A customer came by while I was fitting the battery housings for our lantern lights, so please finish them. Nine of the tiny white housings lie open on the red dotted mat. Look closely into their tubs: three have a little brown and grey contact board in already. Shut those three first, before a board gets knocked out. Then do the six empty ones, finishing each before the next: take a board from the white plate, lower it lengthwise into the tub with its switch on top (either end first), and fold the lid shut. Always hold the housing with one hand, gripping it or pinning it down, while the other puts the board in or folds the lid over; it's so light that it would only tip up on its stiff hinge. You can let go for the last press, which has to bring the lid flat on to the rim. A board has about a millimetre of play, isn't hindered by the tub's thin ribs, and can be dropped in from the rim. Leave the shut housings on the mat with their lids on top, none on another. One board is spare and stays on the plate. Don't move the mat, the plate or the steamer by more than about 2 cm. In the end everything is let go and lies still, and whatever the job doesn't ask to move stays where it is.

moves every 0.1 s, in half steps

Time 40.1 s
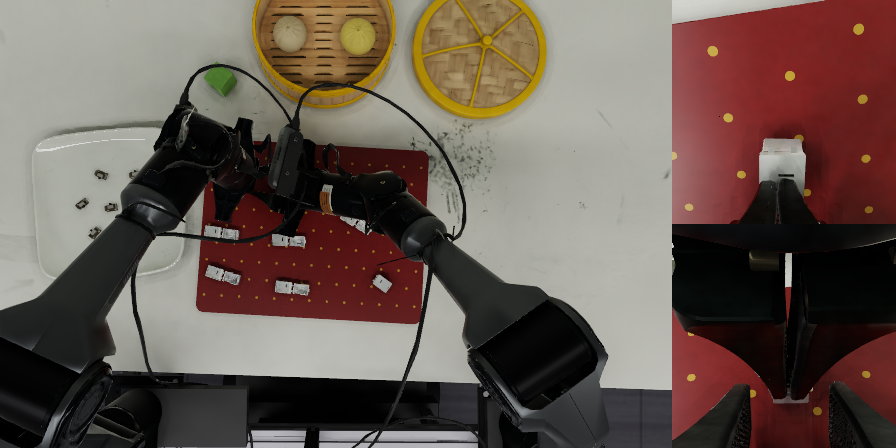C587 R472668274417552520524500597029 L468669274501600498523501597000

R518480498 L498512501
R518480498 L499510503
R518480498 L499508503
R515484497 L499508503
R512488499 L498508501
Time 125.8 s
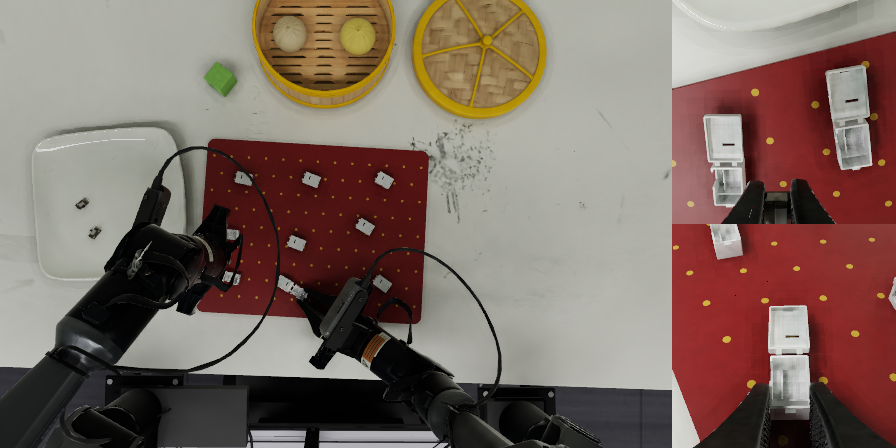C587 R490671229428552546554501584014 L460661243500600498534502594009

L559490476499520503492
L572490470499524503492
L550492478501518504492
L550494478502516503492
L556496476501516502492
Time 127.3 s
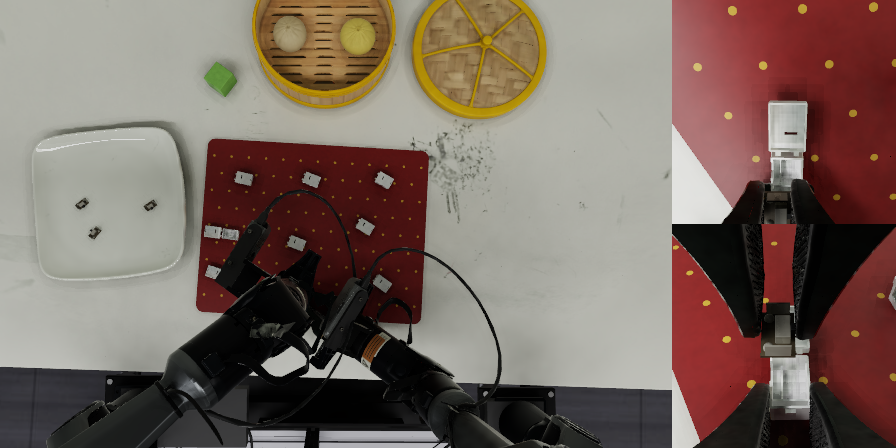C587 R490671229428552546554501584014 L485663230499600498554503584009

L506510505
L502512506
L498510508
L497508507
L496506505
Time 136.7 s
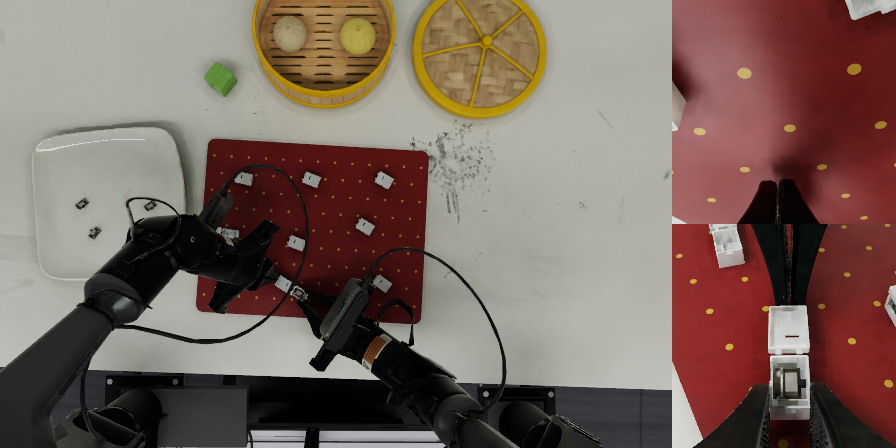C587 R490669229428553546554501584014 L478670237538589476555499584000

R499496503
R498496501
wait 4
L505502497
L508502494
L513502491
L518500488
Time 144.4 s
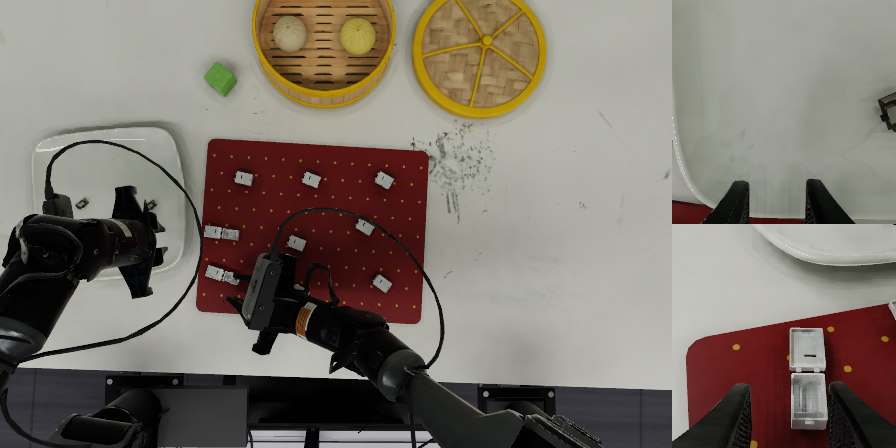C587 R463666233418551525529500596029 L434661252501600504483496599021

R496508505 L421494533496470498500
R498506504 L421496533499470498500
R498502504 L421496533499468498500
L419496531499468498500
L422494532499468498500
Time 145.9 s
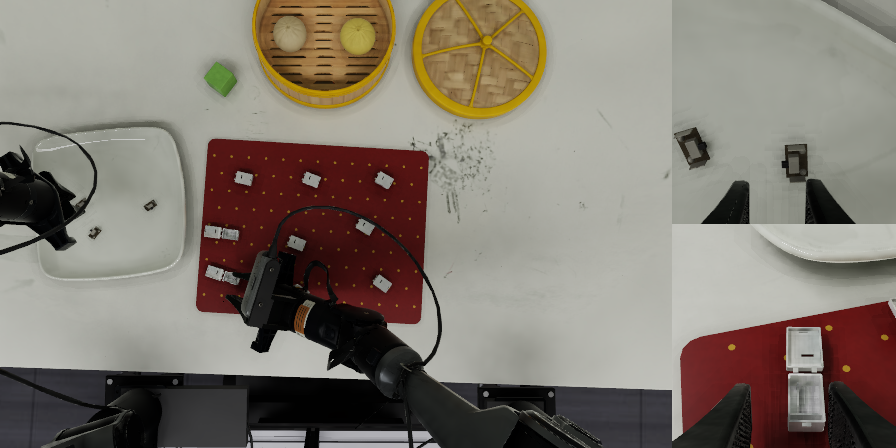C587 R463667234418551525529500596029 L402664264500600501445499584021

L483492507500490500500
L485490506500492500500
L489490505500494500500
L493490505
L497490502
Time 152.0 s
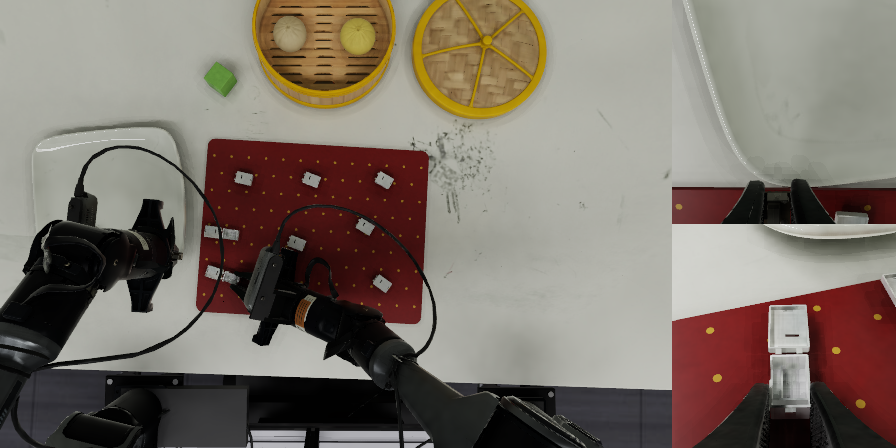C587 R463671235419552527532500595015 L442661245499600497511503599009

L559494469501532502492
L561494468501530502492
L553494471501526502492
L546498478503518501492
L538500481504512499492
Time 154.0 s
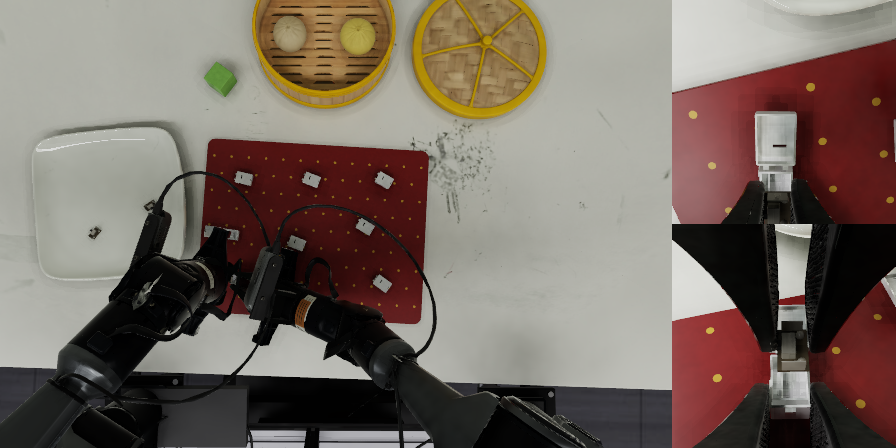C587 R463671235419552527532500595015 L458665237500600499532500595010

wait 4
L500500500
L502500499
L503500498
L503502498501500502492
L502506499
L500512500499500503492
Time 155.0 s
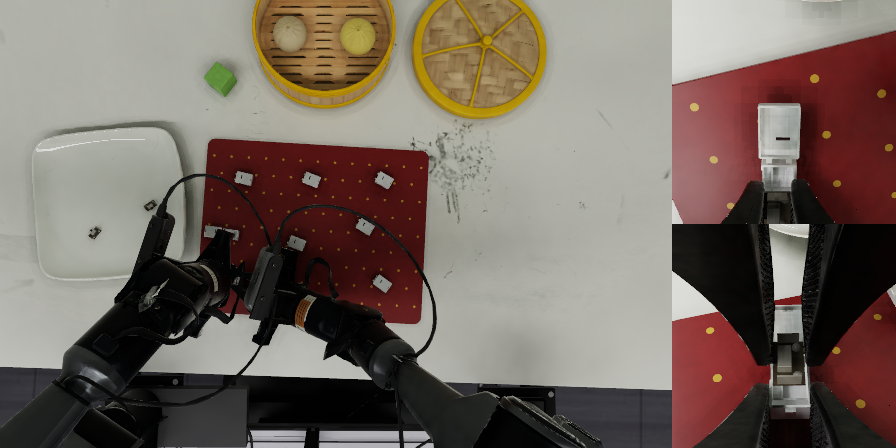C587 R463671235419552527532500595015 L459666236500600499531501595010

L498516501498502504492
L499516503
L499510503
L499510503498500501492
L500510500
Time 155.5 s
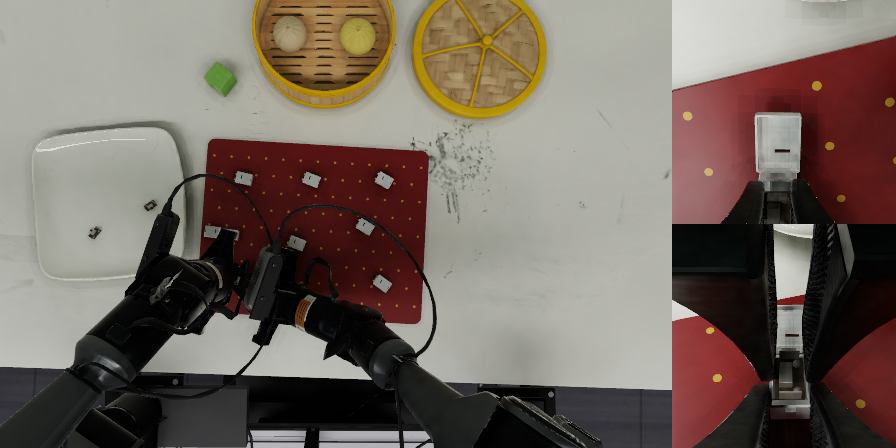C587 R463671235419552527532500595015 L459669236498600498532503595010

L498510501497500502492
L499508503
L501504502
hold
L501498504
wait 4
L501500502500500500514
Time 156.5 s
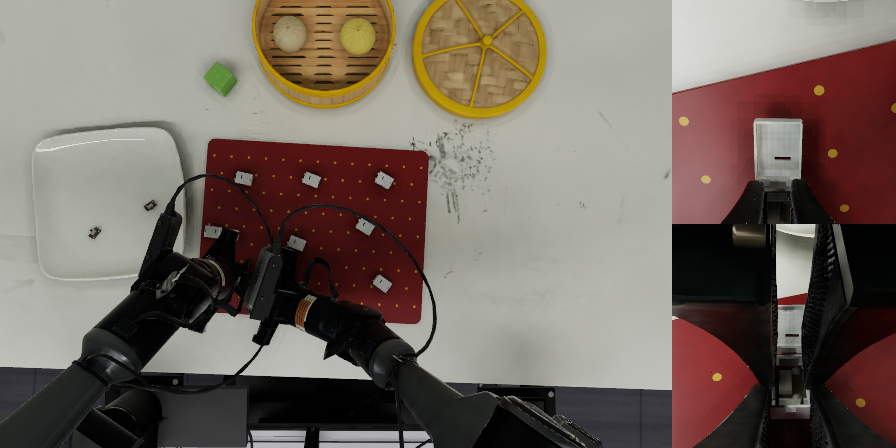C587 R463671235419552527532500595015 L459670236498600497532504595011

L501500502502500499508
hold
hold
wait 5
L501488502503500498500
L505476507508500494500
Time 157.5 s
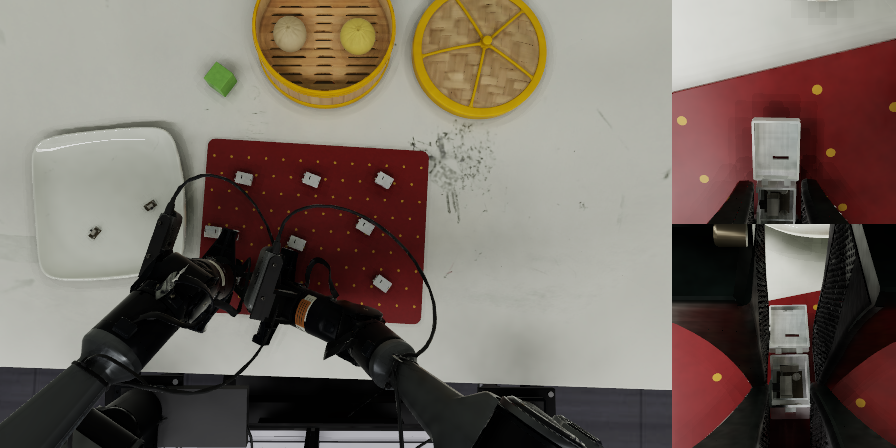C587 R463671235419552527532500595015 L460669237498600498532503595018

L504470509510500493500
L505468511512500492500
L496480508504502488483
L487490506499502484483
L481498504493502478500
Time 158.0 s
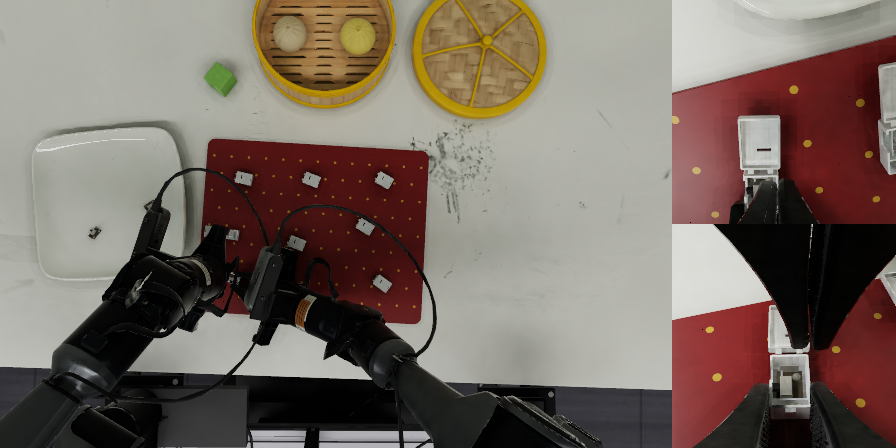C587 R463671235419552527532500595015 L458666239505600501532497595000

L481500501490500475500
L482500502491502472500
L482500502491502472500
L482500502491502472500
L482500502491502472500
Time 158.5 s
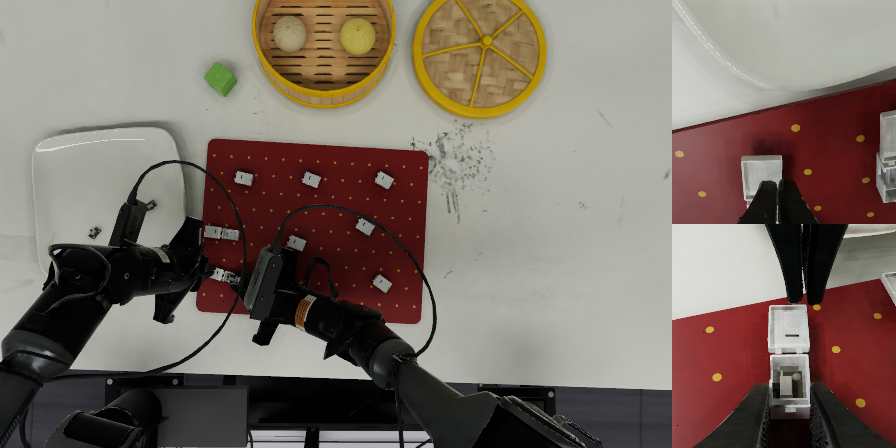C587 R463671235419552527532500595015 L453666240522597496532496595000

L482502498489502474500
L481504496486502473500
L485506496486502476500
L489506495487502477500
L498508497490502482500
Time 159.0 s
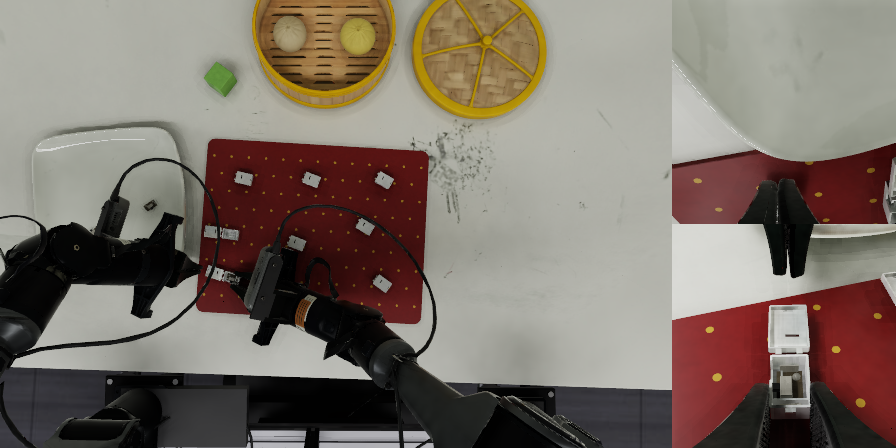C587 R463671235419552527532500595015 L448667240536592489532499595000

R500498500 L504510499494502485500
L508508502495500489500
R500492500 L510508500496500491500
R500486500 L511512498497500492500
R500486500 L509508499498500494500
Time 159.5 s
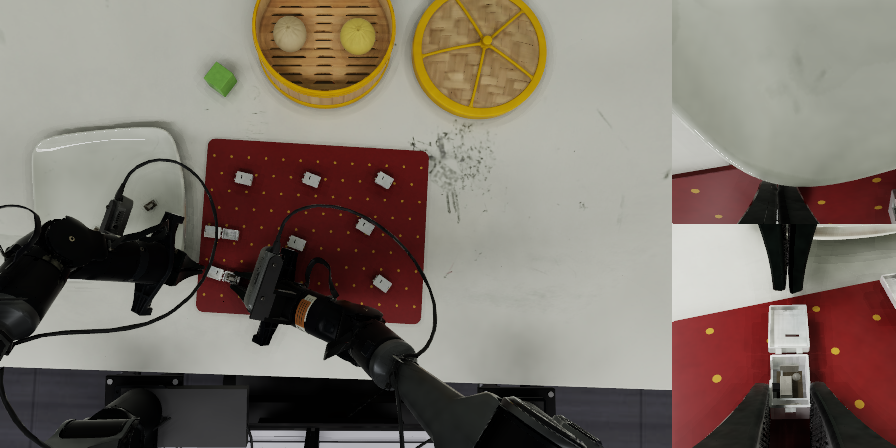C587 R463671235419552527532500595015 L449669240541590487533499594000

R500486500 L509508499
R502488499 L507506500
R502490499 L507506500
R502492499 L506504501
R502494499 L506502501
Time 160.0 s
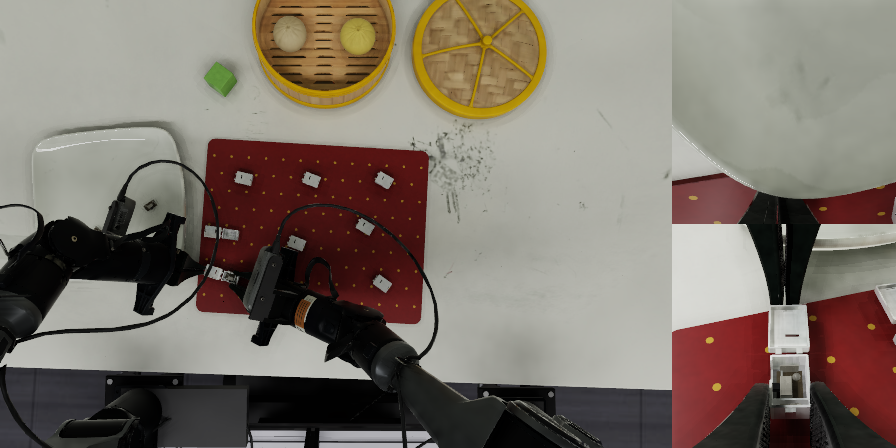C587 R463669236419551528532500595015 L449670240542590487533499594000

R502496499 L504502499
R502496499 L504502499
L504500499
hold
hold
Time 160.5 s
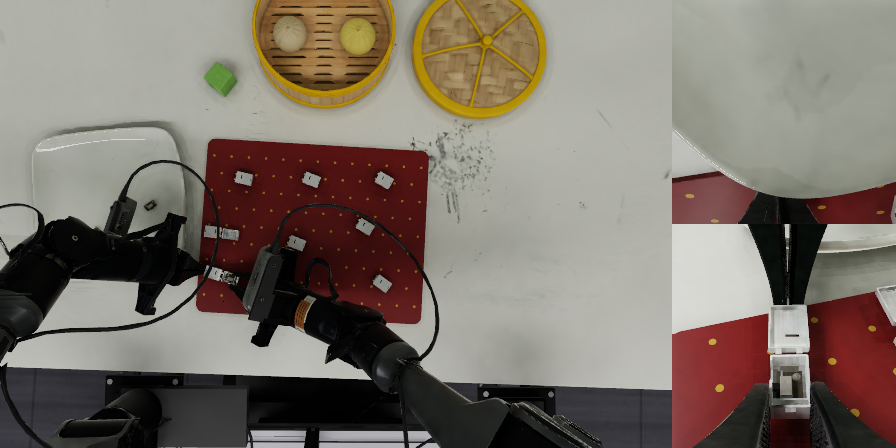C587 R463669235419552527532500595015 L449670240543589487532499595000

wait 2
L504500499
L508500497
L514500495
L522500493
L517498496
L512496499
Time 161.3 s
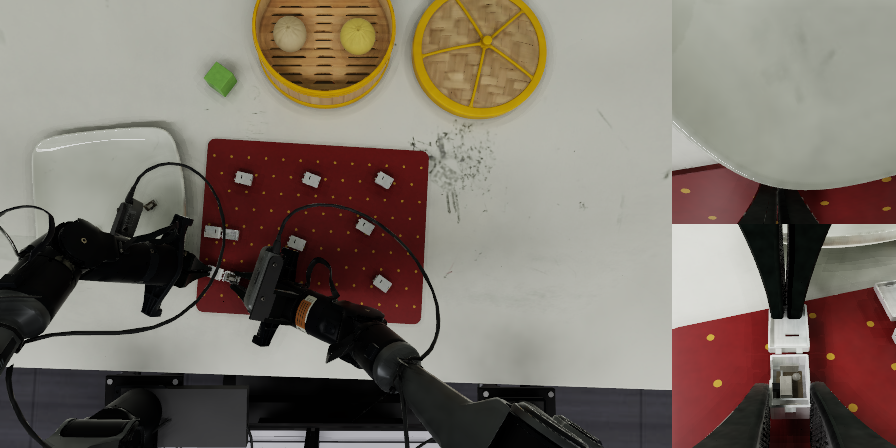C587 R464669236419552527532500595015 L451671239542590486533499595000

L507486500
R497496499 L506480498
R497498499 L508474497
R496502498 L509470496
R497506499 L513474494502504506500
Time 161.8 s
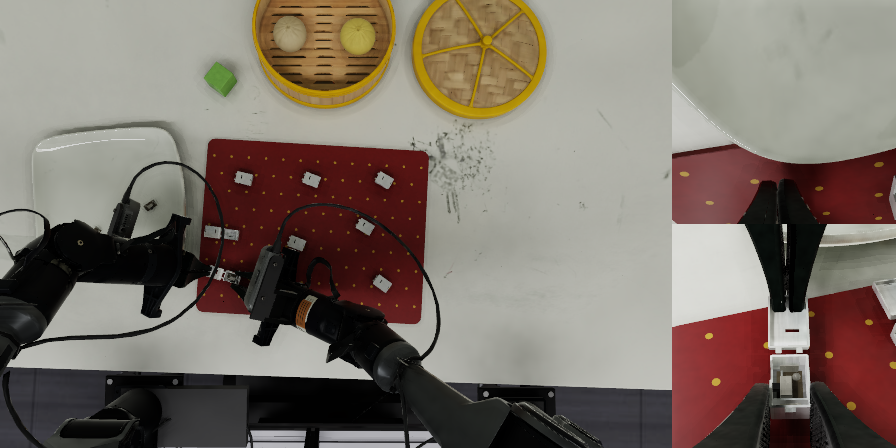C587 R464669236419552527532500595015 L452669239542590488531499595000

R497510499 L517476493503504512500
R497514499 L519482492507504522500
R496514501 L520486494509502528500
R496512501 L518488498514500534500
R498512501 L518488502516498538500
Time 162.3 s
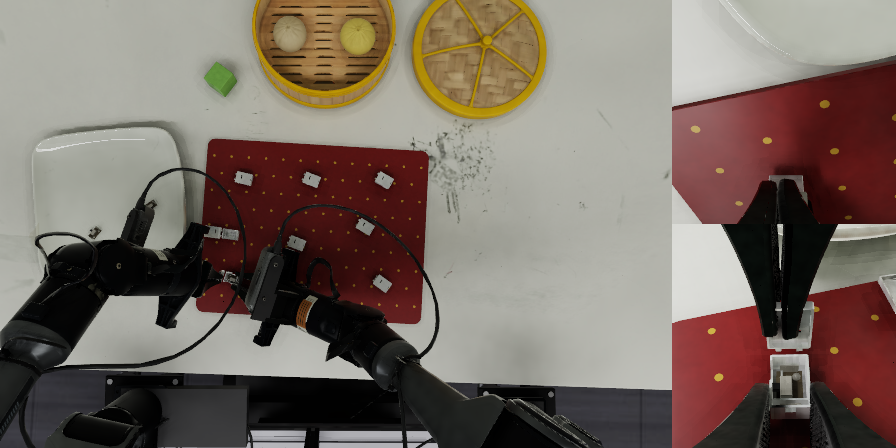C587 R464670235419552527532501595015 L456667236527596489533501595000

R498510501 L519490504517498535500
R498510501 L521492505517498532500
R498510501 L522496504515500526500
R498508501 L523498506514500520500
R498506501 L519496506512500518500
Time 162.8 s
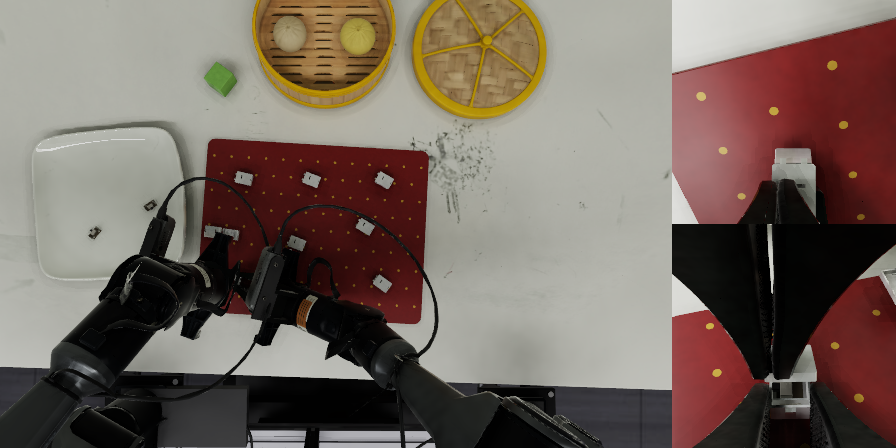C587 R464671235419552527532500595015 L461667234508600495532502595000

L516492509511500516500
L508490509509500513500
L504490509507500510500
L500494507505500507500
L499494506
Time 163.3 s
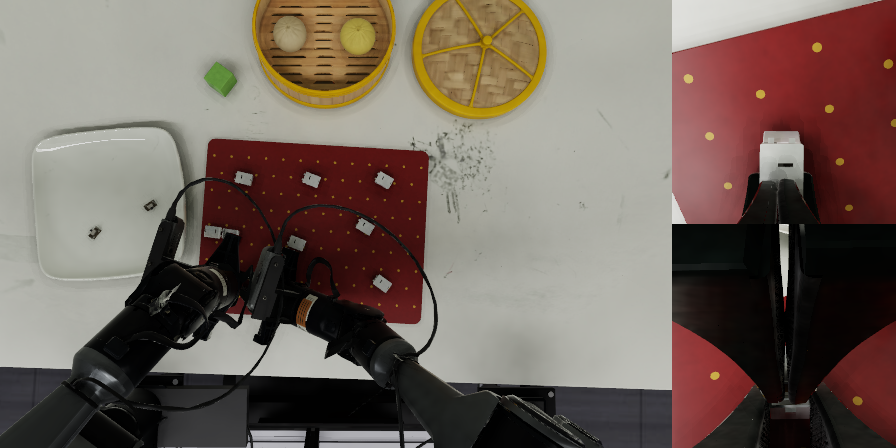C587 R463671235418551527532500595015 L463666235502600500531500595000

R502500499500500500516 L499498506
R502498499500500500516 L499500506
R512490497500500500510 L501510504
R520482494 L501514504
R519480492 L501514504
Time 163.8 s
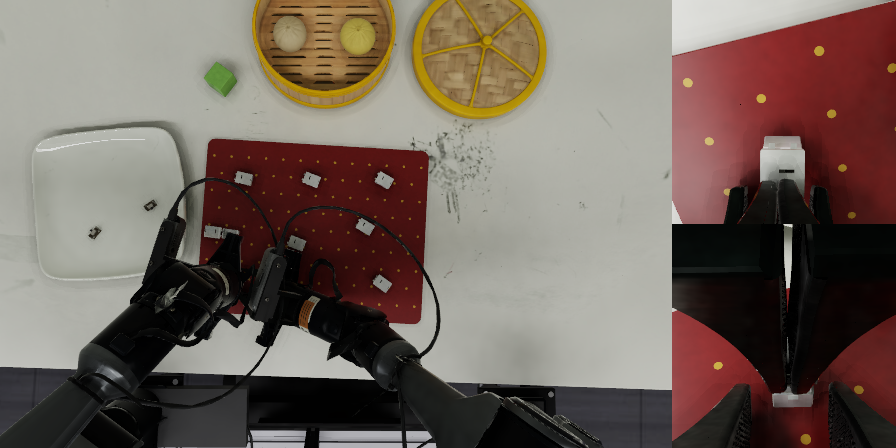C587 R465671235419552527532500595029 L462668235501600499531500595000

R518474495 L499512503
R519476496 L499510503
R519476496 L500510500
R519478496 L500510500
R517480496 L498508501
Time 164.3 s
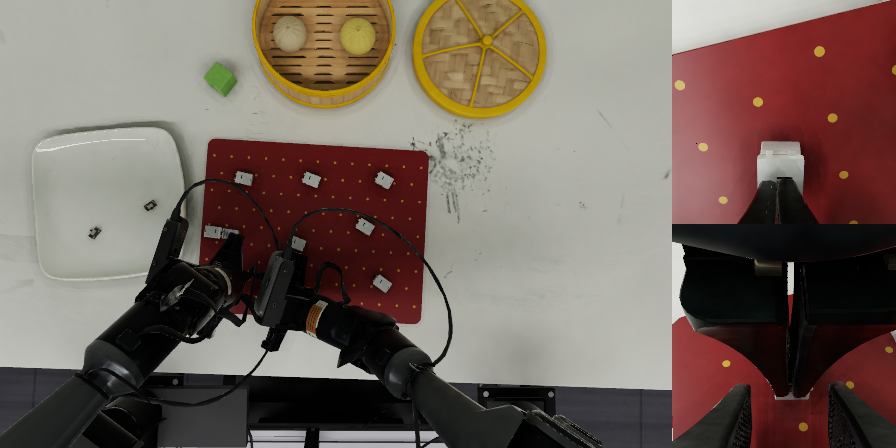C587 R467668234418551527532500595029 L463669235501600500531500595000

R517482496 L498506501
R517484496 L498506501
R515488497 L498506501
R512492499 L498506501
R510494500 L498506501
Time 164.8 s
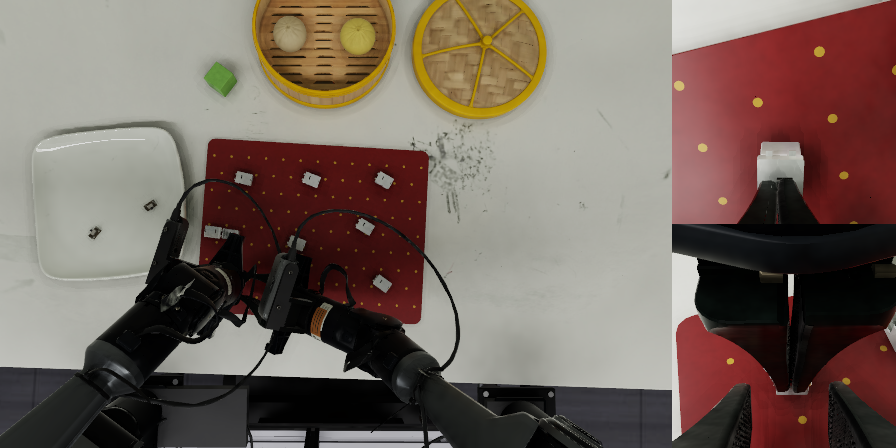C587 R468666233418551527532500595029 L463669235501600500531500595000

R507494500 L498506501
R507494500 L498504501
R507494500 L498504501
R506496501 L498504501
R504498499 L498504501
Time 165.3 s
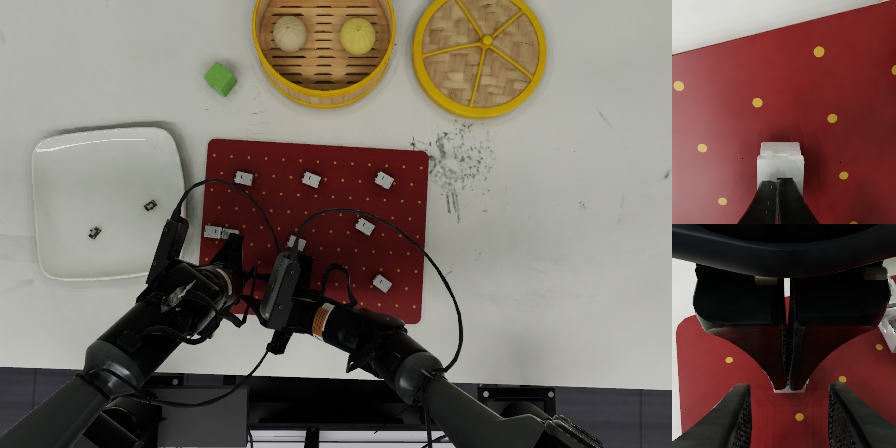C587 R469665234418551527532500595029 L463669235501600500531500595000

L498504501
L498506501
L498504501
L498504501
L501496504503502498500
L503486508507502495500
L505472511512502492500
L509456516516500489500
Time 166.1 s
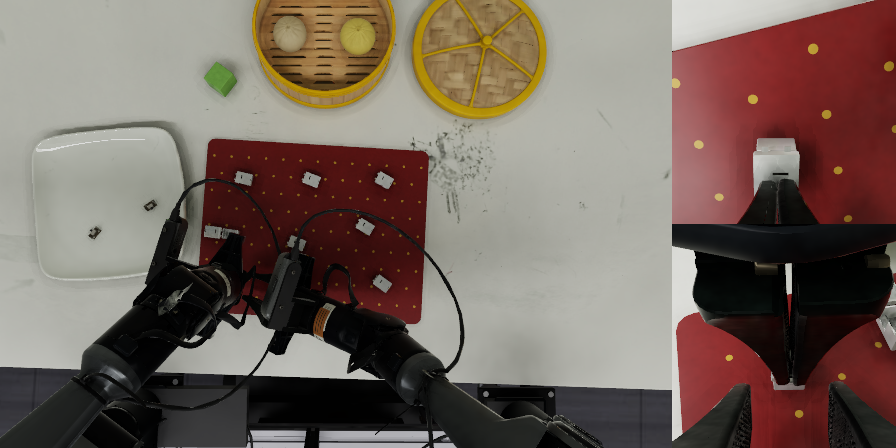C587 R470665233419551527532500595029 L463668236502600503531497595000

R496496512 L494458523513494491500
R491492523501502502500 L478470527508486494500
R482484548503500505500 L454476539502474499521
R472476568504498509500 L442474550500466500521
R476484557503498508500 L452474540499472498515
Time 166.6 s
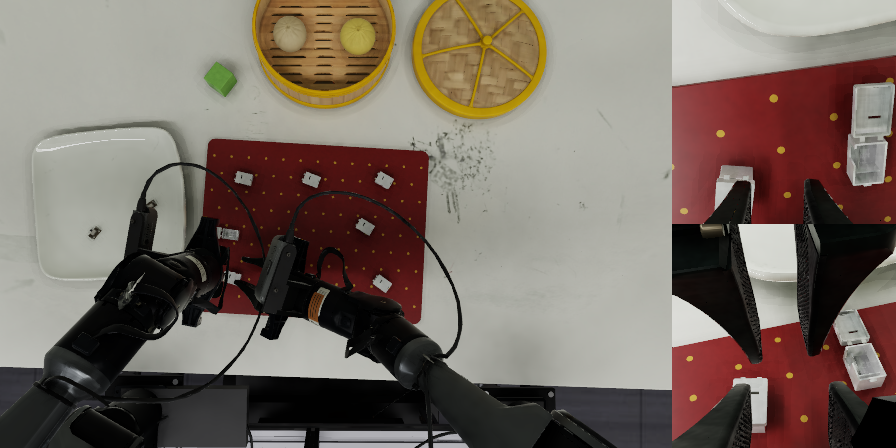C587 R467662241417548528532500595029 L457664243504600507518492598020

R482498541501492502500 L449476540497470499500
R483508529499486498500 L442480542496466501500
R488510521498488497500 L453484534497470499500
R491516516497486495500 L448488538496468501500
R495520513497484492500 L443490541494464499500
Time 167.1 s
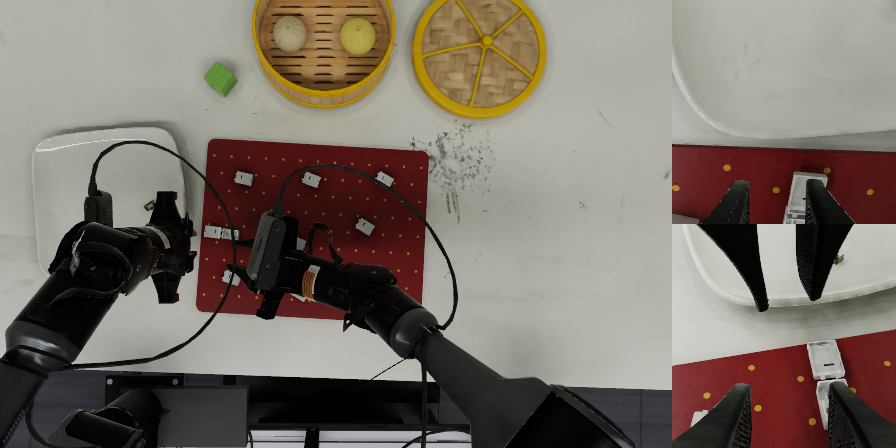C587 R464661246415548522524500597029 L446661251502600506498494600021

R496520512497488492500 L453490534494470499500
R495524518497488492500 L450494537496468498500
R492528527498488494500 L452496536496466498500
R493528529499490496500 L453498534496468498500
R493522522498492497500 L460496530496472498500
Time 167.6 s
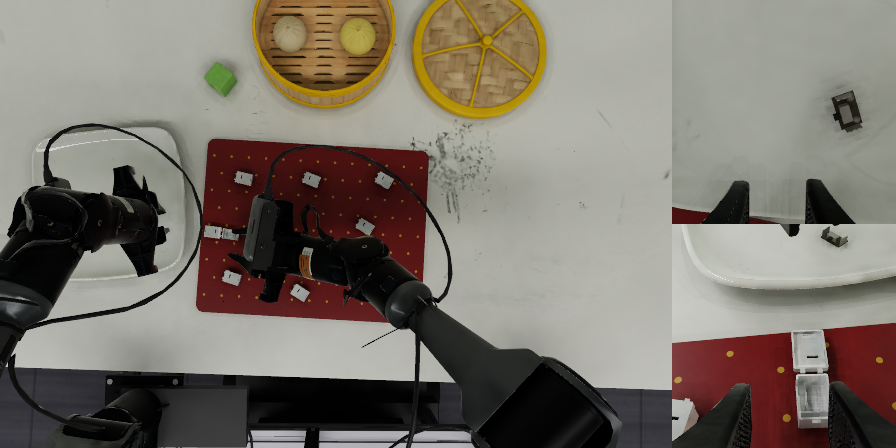C587 R464665250416552514517500599029 L435662258500600504477497597021

R492514513 L466496525496476498500
R491508508 L471496522497478499500
R493508507 L476496519497482499500
R495508506 L481494515499484498500
R495508506499496503500 L484494511499488498500
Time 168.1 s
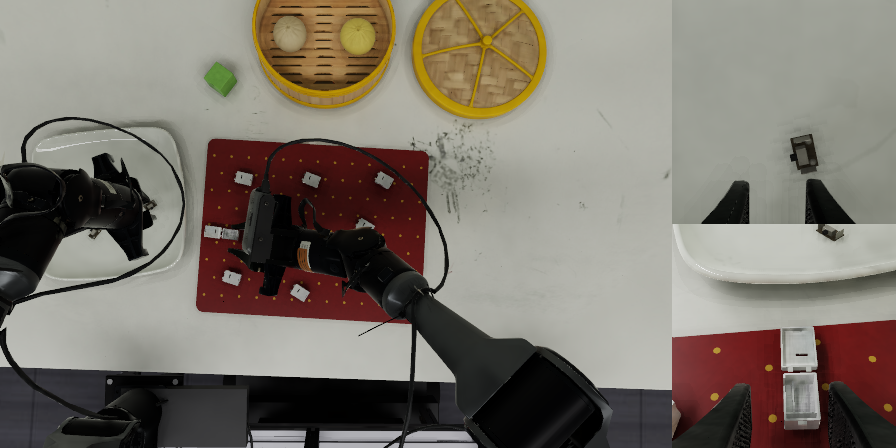C587 R463666252416553513515500599029 L430663262499600502465498594021

R493506505 L485494510499488498500
R495504503 L485494510499488498500
R494504502 L486494512499488498500
R494504502 L488492511499490498500
R496504501 L492492506499494498500
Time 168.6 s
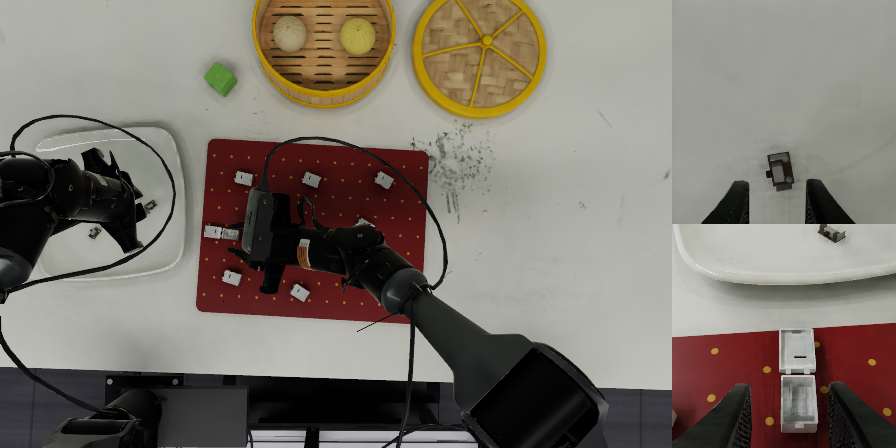C587 R463667252415552512514500599029 L427664264499600501460498592021

R497504502 L497490502
L498492501
L499492503
L499492503
L500492500
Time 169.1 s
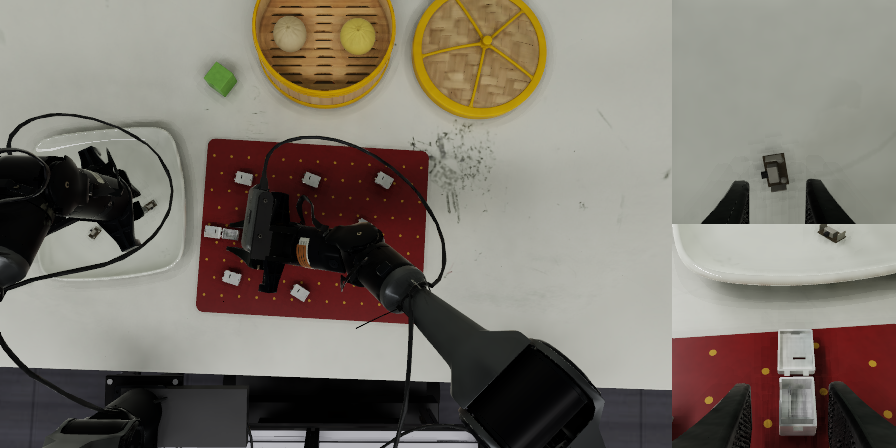C587 R463667252415552511514500599029 L427663264499600501459499591021

L502494499
hold
hold
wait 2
R501504502 L499508503
R502510503500502500500 L498518501
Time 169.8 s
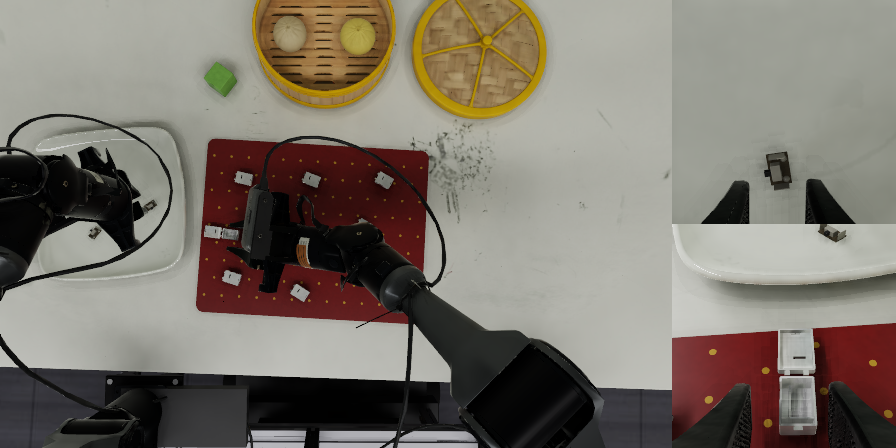C587 R463667252415552511513501599029 L427663264500600500459500591021

R502518506 L498532501
R500524507 L500548500500498500500
R500520507 L500548500
R499512506 L502542499
R498502504 L501528497
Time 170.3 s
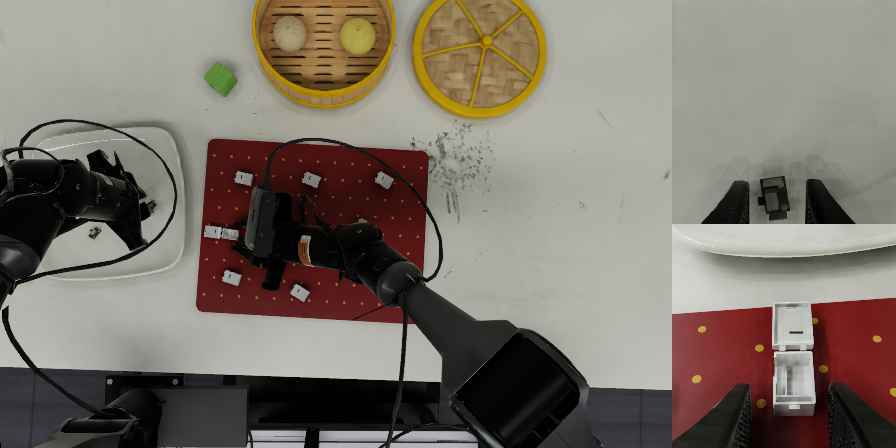C587 R463672253416552511514501599029 L427669265500600501458499591021

R498498504 L501518497
R499496503 L501512497
L501510497
L502510496
L501510497
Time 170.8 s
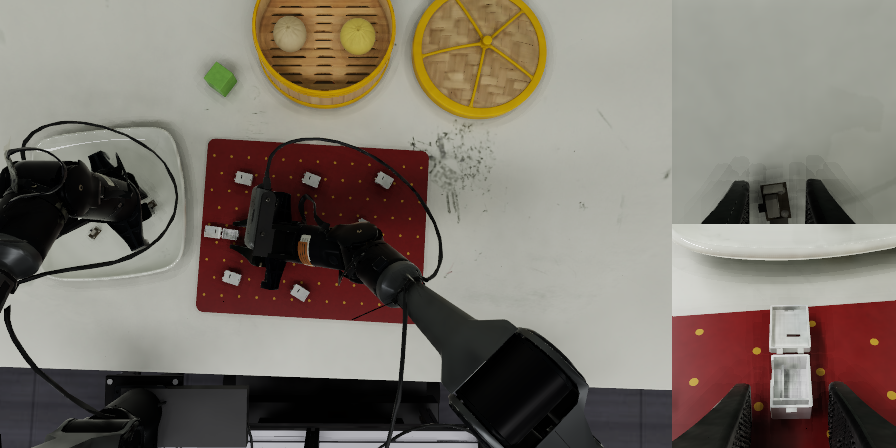C587 R463671253415552512514501599029 L427670264500600501458499591021

R500500500500502500479 L501510497
R500500500500502500479 L501506497
R500500500500500500489
R501502497499500498494
R501502497499500498494
R501502497499500498494
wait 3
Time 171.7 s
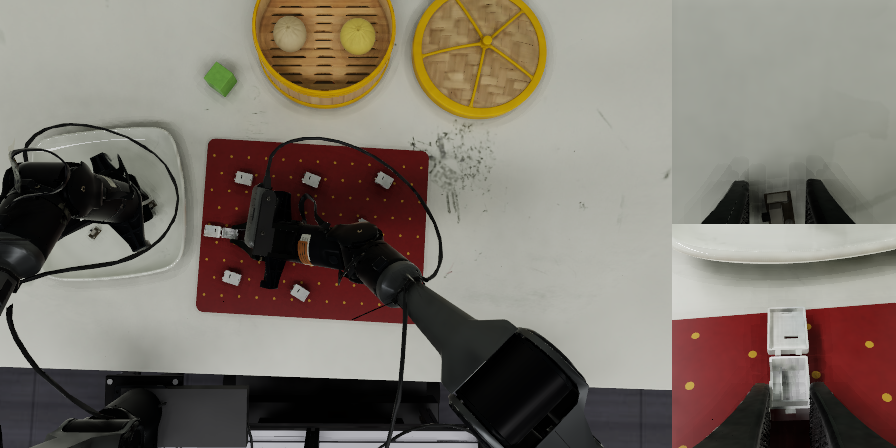C587 R463671253415551512515501599014 L427671264500600500458500591021

hold
L500500500500500500479
L500500500500500500479
L500500500500500500491
L500500500500500500491
L500500500500500500491
L500496500
L500490500
L508472497500506500491
